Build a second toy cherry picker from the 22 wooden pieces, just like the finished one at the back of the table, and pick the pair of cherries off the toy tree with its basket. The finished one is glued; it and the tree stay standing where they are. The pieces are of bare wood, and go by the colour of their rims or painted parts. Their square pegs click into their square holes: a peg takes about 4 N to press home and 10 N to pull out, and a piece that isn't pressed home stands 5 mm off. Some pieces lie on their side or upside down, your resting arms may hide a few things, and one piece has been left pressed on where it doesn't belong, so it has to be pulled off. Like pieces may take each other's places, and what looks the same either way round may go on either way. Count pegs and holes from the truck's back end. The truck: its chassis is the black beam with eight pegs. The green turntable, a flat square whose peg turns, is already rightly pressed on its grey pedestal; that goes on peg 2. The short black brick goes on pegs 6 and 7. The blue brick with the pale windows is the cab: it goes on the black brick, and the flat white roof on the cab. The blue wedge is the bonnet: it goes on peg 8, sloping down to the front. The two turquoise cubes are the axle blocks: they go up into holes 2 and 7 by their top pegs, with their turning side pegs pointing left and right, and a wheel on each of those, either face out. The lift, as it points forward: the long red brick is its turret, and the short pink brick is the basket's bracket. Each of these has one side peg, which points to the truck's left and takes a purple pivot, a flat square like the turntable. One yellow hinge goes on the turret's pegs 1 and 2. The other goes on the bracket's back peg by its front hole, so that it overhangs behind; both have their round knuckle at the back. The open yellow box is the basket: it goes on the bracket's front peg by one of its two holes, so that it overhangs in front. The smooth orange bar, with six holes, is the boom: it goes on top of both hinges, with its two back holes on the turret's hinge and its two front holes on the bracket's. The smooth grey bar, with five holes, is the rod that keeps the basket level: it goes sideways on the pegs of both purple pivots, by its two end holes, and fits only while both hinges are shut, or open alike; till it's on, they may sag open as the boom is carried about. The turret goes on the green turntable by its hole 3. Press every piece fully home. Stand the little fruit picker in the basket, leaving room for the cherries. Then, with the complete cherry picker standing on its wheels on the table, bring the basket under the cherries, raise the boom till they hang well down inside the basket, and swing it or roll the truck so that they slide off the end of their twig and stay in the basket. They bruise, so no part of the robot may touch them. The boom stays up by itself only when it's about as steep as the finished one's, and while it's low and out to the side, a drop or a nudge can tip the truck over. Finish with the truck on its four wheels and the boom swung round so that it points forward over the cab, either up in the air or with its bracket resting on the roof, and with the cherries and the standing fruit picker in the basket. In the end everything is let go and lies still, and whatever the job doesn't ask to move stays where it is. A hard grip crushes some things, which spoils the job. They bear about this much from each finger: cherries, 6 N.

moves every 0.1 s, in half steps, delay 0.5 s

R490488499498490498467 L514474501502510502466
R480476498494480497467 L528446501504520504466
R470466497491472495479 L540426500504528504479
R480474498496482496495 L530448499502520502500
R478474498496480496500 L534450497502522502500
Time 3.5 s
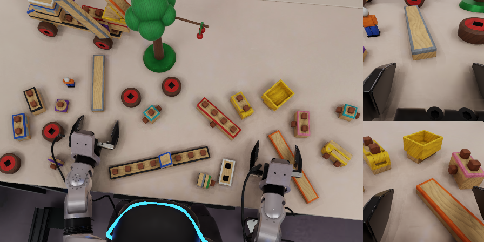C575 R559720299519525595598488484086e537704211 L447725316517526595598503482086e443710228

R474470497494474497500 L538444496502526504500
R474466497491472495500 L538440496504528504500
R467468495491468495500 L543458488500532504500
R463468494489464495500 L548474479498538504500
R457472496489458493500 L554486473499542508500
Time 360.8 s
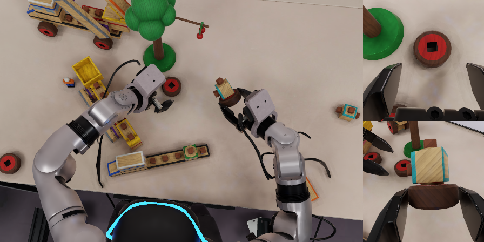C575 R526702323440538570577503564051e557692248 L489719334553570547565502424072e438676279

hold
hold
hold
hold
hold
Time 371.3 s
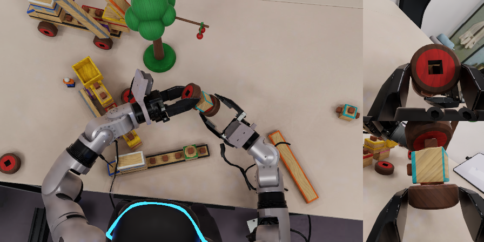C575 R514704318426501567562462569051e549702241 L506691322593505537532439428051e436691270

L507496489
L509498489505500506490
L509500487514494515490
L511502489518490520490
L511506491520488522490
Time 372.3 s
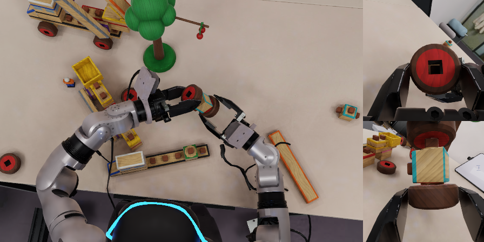C575 R514705318426502567561462569051e549702241 L507690320590519540544449426051e434687272

L502504500
L502504500
L502504500
hold
hold
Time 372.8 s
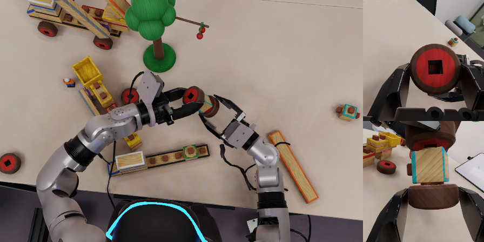C575 R513705318425502566561462570051e549702241 L508692320589521540545452425051e435688272

R498496500502498502490 L502506498
R498494500 L504508496498500502490
R496490500 L504510496496500504490
R496488500504498502490 L505512493496500504490
R494484501506498503490 L505514493494502505490
R494482501506498503490 L505514491494502503490
R492480501508496503490 L505518489494502503490
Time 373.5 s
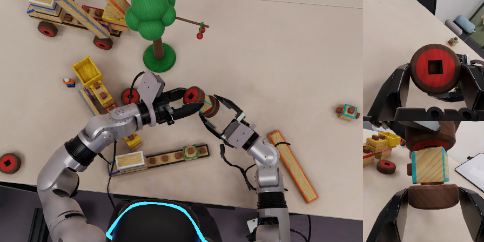C575 R513705318425502566561461570051e549702241 L508692320589521540545452425051e435688272

R490478499508496503490 L507520487494502503490
R490478499508496503490 L507520487494502505490
R490476499508496503490 L505518489494504505490
R490478499508496503490 L503518490494504503490
R490478499508496503490 L505516489494504503490
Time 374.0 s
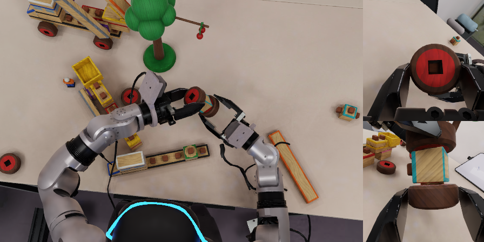C575 R513705318425502566561462570051e549702242 L508693320588523541547453425051e435688272

R490478499508496503490 L505516489494502503490
R490478499508496503490 L503516490494502503490
R490476499508496503490 L503516490494502503490
R490478497508496503490 L503516490494504503490
R496492498502498502490 L501508494496502502490
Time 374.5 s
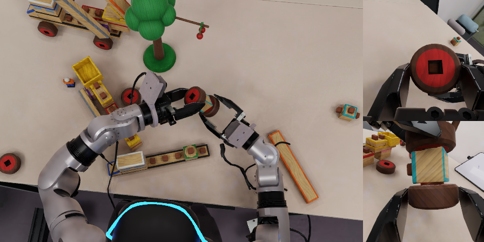C575 R514705318425502566561462570051e549702242 L508693320588522541547453425051e435688272

R502504500498500502490 L498500498500500504490
R502504498
hold
R500498500500502502518
R500498500500502502518
R500500500500502502516
R506510501 L500490504
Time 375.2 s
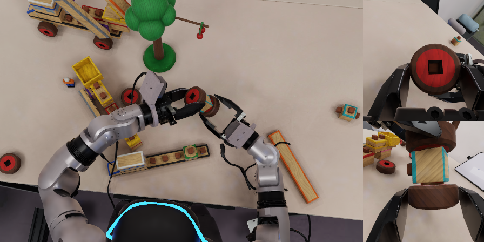C575 R514705318425502566560462570051e549702242 L509693320588524541548454425051e435688272

R506510501 L498490504
R506510501 L498492504
R504508500 L498496502
R510498495 L494500501514502503490
R513488489 L490502499529506507490
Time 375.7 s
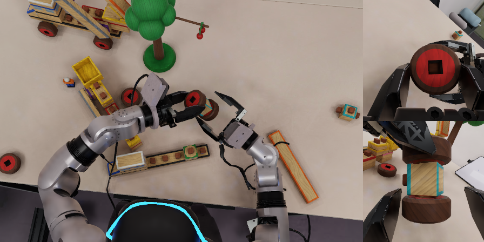C575 R513704318424500566560461570068e549702242 L509694319588526540548454425051e435688272

R522466480 L488504499541508512490
R529450473 L490508497543508512490
R526452475 L491508495545508512490
R518460480 L489506495546508514490
R494456484499486490484 L489506491546510515490
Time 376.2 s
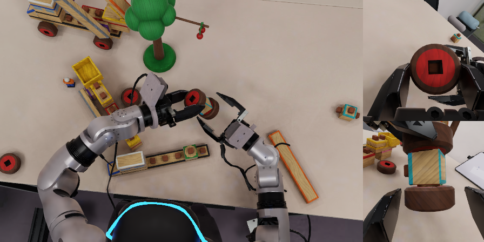C575 R514705317425502567561463570068e550701240 L508693319588523541547458422051e434688271

R476446484494474481484 L487510489544512516490
R466456483489466473490 L486514479540518516490
R464474480487466473500 L483514474536524518490
R471500475483468472500 L479514468530528521490
R479512472483470470500 L478514462524532522490
